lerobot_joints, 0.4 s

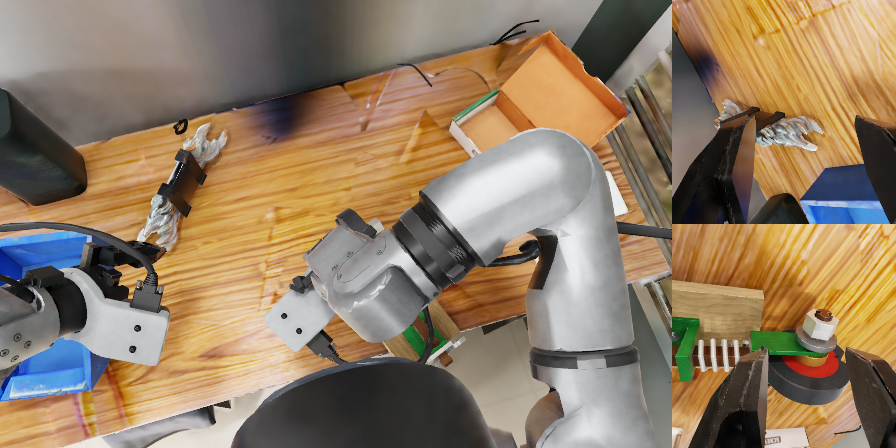R joints -112 -33 87 -34 56 78 27, 225 -28 96, 23 -3 -97, 84 51 18, 42. L joints -83 104 -78 -16 -16 -25 -48, 258 166 145, 29 -49 -82, -68 50 -53, 55. Camera 87 15 698, 30 -8 -95, -27 -96 0
{"right_j1.pos": -112.0, "right_j2.pos": -33.0, "right_j3.pos": 86.7, "right_j4.pos": -33.8, "right_j5.pos": 55.7, "right_j6.pos": 77.6, "right_j7.pos": 27.5, "right_grip.pos": 53, "left_j1.pos": -82.7, "left_j2.pos": 104.1, "left_j3.pos": -78.3, "left_j4.pos": -15.7, "left_j5.pos": -16.1, "left_j6.pos": -25.0, "left_j7.pos": -48.3, "left_grip.pos": 69}

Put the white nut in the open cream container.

{"right_j1.pos": -111.0, "right_j2.pos": -27.1, "right_j3.pos": 83.2, "right_j4.pos": -24.7, "right_j5.pos": 72.3, "right_j6.pos": 84.7, "right_j7.pos": 10.7, "right_grip.pos": 53, "left_j1.pos": -82.7, "left_j2.pos": 104.1, "left_j3.pos": -78.3, "left_j4.pos": -15.7, "left_j5.pos": -16.1, "left_j6.pos": -25.0, "left_j7.pos": -48.3, "left_grip.pos": 70}
